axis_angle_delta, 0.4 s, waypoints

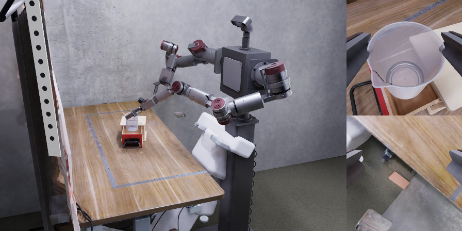R 319 -472 147, 32 -1 -95, 61 -76 22, 82. L 626 -74 189, 60 -57 -56, -65 -76 8, 70. Camera 1028 1738 857, -32 -88 -34, -94 34 0

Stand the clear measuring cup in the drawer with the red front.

right position: 0.0 0.0 0.0; rotation: 0.41 -0.40 -0.82 0.1
left position: 0.3 0.6 -3.1; rotation: 0.08 -0.08 0.99 1.1; gripper: 2.9
